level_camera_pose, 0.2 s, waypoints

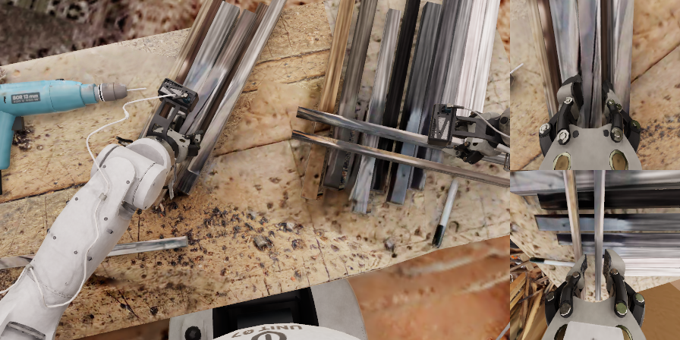R 384 840 187, -33 94 6, 22 1 97, 30. L -140 886 222, 25 82 51, 90 0 -44, 33. Camera 930, 0 99 15, 100 0 0
R596710297467594506522501597030 L465722305525582551590500456033

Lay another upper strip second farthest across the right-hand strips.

R590698297466594505515500599060 L465719306524582552591500458000
